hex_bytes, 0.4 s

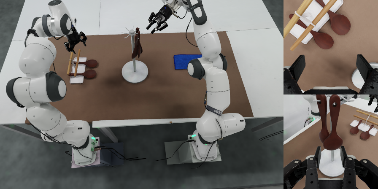R 37 800 832, -69 45 -57, -64 0 77, 42. L -443 923 787, 4 100 -5, 70 1 71, 88. Camera 1156, -2 90 43, 100 2 0

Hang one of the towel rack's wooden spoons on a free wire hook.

80D8047F580080080086780E80B80E8057F87FE000
